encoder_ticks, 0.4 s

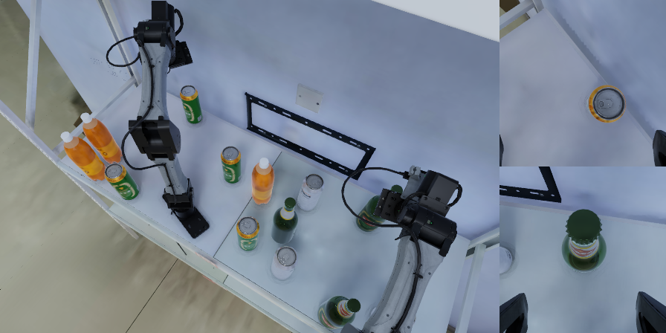R joints 21 102 115 -69 -5 -7, 402 -139 287, 49 29 -82, 50 -87 0, 72. L joints 51 94 118 -83 -12 -19, 198 613 330, 16 53 -84, 96 -29 0, 96. Camera -83 -144 1029, 31 38 -87, 78 -63 0
2287,3210,3354,1268,1988,1966,72,2630,3117,3390,1108,1913,1836,96

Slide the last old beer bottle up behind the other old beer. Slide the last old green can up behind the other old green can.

2281,3259,3434,1270,1985,1956,74,2602,3141,3307,1191,1953,1797,96
